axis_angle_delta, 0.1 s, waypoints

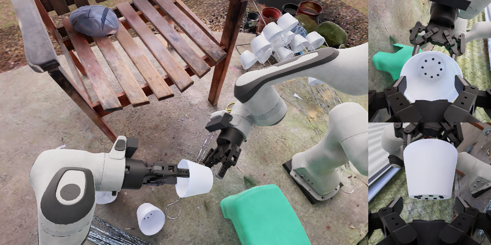R 113 20 373, -53 85 0, 40 25 -88, 85. L 142 105 406, -38 -82 -43, -18 -39 90, 78. Camera 18 156 969, 42 -22 -88, -45 -89 0

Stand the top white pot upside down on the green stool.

right position: -0.8 2.0 -0.6; rotation: 0.53 -0.52 -0.67 0.5
left rotation: 0.20 -0.34 -0.92 0.9; gripper: 7.8
